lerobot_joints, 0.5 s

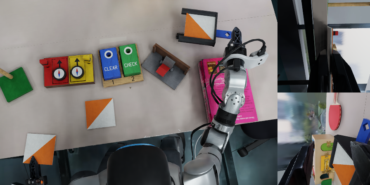R joints -35 -29 -29 4 104 12 -50, 408 -330 166, 93 -24 -29, -30 -3 -95, 47. L joints 28 23 47 35 -85 54 -62, 96 361 2, 99 11 0, 0 0 100, 3. Camera 81 0 921, 22 -2 -97, -10 -100 0
{"right_j1.pos": -34.9, "right_j2.pos": -29.1, "right_j3.pos": -28.7, "right_j4.pos": 4.5, "right_j5.pos": 104.2, "right_j6.pos": 11.6, "right_j7.pos": -49.6, "right_grip.pos": 56, "left_j1.pos": 28.5, "left_j2.pos": 23.3, "left_j3.pos": 46.6, "left_j4.pos": 35.4, "left_j5.pos": -84.6, "left_j6.pos": 54.4, "left_j7.pos": -61.9, "left_grip.pos": 4}

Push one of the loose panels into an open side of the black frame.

{"right_j1.pos": -37.1, "right_j2.pos": -23.4, "right_j3.pos": -35.4, "right_j4.pos": 18.5, "right_j5.pos": 98.4, "right_j6.pos": 16.1, "right_j7.pos": -45.0, "right_grip.pos": 57, "left_j1.pos": 28.5, "left_j2.pos": 23.3, "left_j3.pos": 46.7, "left_j4.pos": 35.4, "left_j5.pos": -84.6, "left_j6.pos": 54.4, "left_j7.pos": -61.9, "left_grip.pos": 0}
